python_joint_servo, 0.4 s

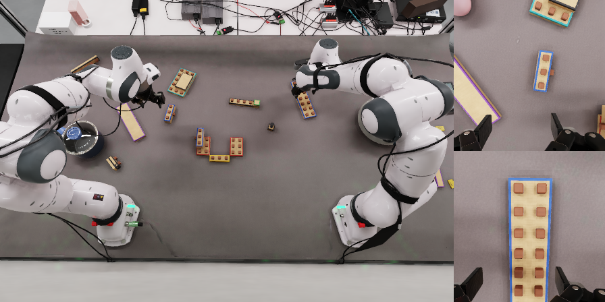R joints 31 26 -14 -117 9 140 -4, 561 -345 64, -3 0 -100, 27 -96 -1, 89. L joints -7 -6 -12 -142 -1 136 -17, 438 377 174, 0 0 -100, -3 -100 0, 76. Camera -154 26 1214, 34 1 -94, 1 -100 -1
right.servo_j([0.540, 0.457, -0.243, -2.036, 0.164, 2.442, -0.063])
right.gripper.move(0.089)
left.servo_j([-0.117, -0.108, -0.212, -2.478, -0.017, 2.378, -0.290])
left.gripper.move(0.076)

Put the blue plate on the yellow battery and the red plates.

right.servo_j([0.534, 0.476, -0.250, -2.025, 0.170, 2.477, -0.056])
left.gripper.move(0.075)
